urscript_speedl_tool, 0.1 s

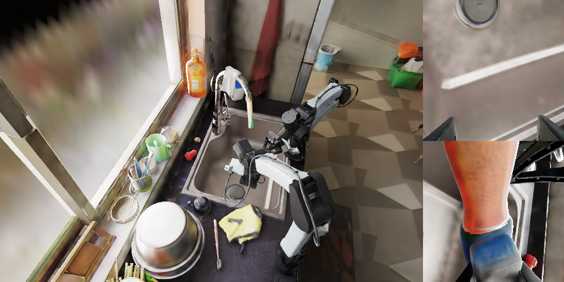R 240 857 708, -70 52 -49, -56 -83 -7, 28. L 171 880 596, 14 92 35, 38 -38 84, 55. Camera 982, 0 74 68, 100 0 0

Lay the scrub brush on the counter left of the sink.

speedl(in_tool([0.076, 0.035, 0.008, -0.20, 0.16, -0.04]), a=5) # right
rq_move(255) # right
speedl(in_tool([-0.068, 0.008, -0.127, -0.15, -0.09, -0.12]), a=5) # left
rq_move(113) # left
